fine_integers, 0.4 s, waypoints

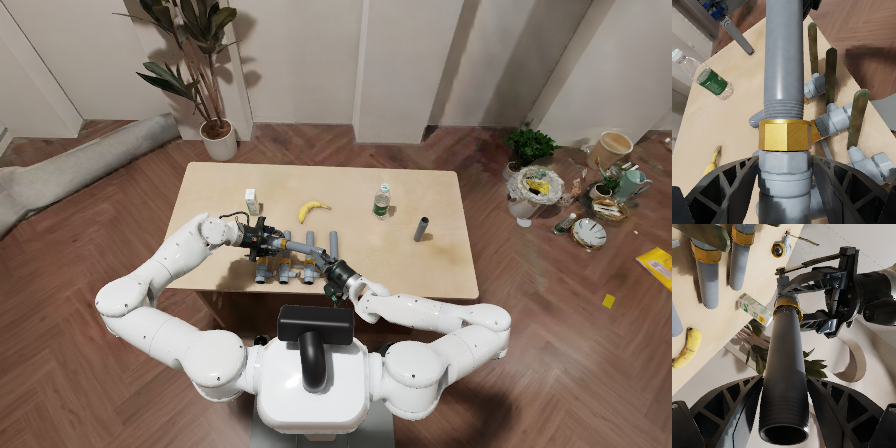R 412 37 210, 66 74 -11, -37 45 81, 33. L 461 170 163, 22 -73 -65, -86 16 -48, 40. Camera -153 -35 1273, 54 1 -84, 6 -100 2
41226,3694,20995,1050,18675,13081,3286,46084,16952,16295,14825,-21949,11651,4007

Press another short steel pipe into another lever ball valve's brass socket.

41513,4581,20539,1078,18708,13076,1748,46066,16917,16307,14833,-21942,11646,2208
